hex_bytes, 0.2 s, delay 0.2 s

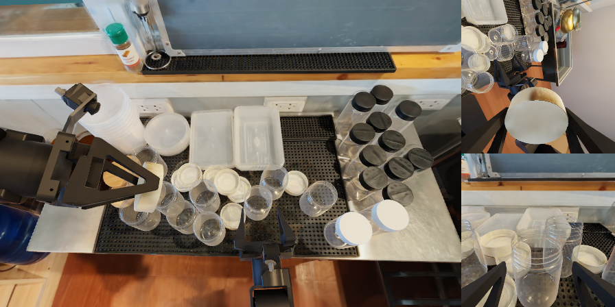R 43 498 108, -5 5 100, 100 1 5, 73. L -120 265 93, 85 53 1, 52 -84 -17, 60. Camera 576, -4 89 45, 100 4 0

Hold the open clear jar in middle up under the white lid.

7DB802826800800800466800800800800800800896
